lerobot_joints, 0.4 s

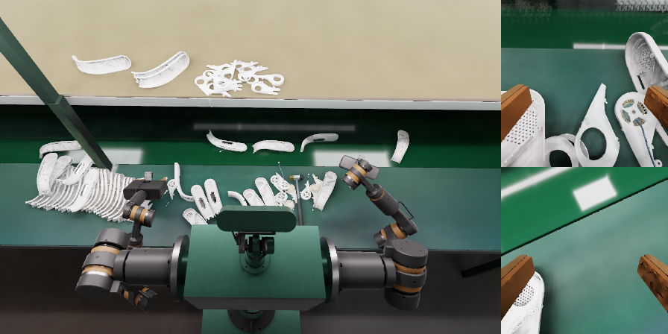R joints 136 -69 46 111 20 -117 -111, 480 -432 96, 46 -22 -86, -43 -90 0, 67. L joints -76 -87 118 -151 23 87 -17, 425 423 75, 78 -2 -62, -1 -100 2, 72. Camera -169 13 1187, 51 0 -86, 1 -100 1
{"right_j1.pos": 136.1, "right_j2.pos": -68.7, "right_j3.pos": 46.4, "right_j4.pos": 110.9, "right_j5.pos": 19.9, "right_j6.pos": -117.2, "right_j7.pos": -111.4, "right_grip.pos": 92, "left_j1.pos": -75.8, "left_j2.pos": -86.8, "left_j3.pos": 117.8, "left_j4.pos": -150.7, "left_j5.pos": 22.9, "left_j6.pos": 87.2, "left_j7.pos": -16.6, "left_grip.pos": 100}

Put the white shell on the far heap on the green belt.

{"right_j1.pos": 132.3, "right_j2.pos": -80.2, "right_j3.pos": 36.3, "right_j4.pos": 118.1, "right_j5.pos": 12.1, "right_j6.pos": -128.0, "right_j7.pos": -100.5, "right_grip.pos": 93, "left_j1.pos": -75.8, "left_j2.pos": -86.8, "left_j3.pos": 117.8, "left_j4.pos": -150.7, "left_j5.pos": 22.9, "left_j6.pos": 87.2, "left_j7.pos": -16.6, "left_grip.pos": 100}
